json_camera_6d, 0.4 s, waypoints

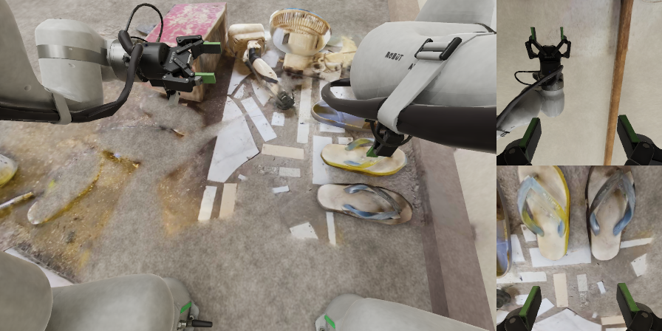R 279 -63 553, 4 45 89, -17 89 -43, 90. L -63 -222 523, 100 5 -8, 8 -88 47, 91. Camera 700, -4 -44 -90
{"right": {"position": [0.279, -0.063, 0.553], "rotation": [0.985, 0.132, -0.114, -0.169, 0.885, -0.434], "gripper": 0.090}, "left": {"position": [-0.063, -0.222, 0.523], "rotation": [0.042, 0.477, 0.878, 0.081, -0.878, 0.473], "gripper": 0.091}}

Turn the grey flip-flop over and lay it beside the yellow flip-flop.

{"right": {"position": [0.275, -0.063, 0.551], "rotation": [0.985, 0.134, -0.107, -0.168, 0.887, -0.430], "gripper": 0.090}, "left": {"position": [-0.063, -0.222, 0.523], "rotation": [0.044, 0.478, 0.877, 0.082, -0.877, 0.474], "gripper": 0.091}}
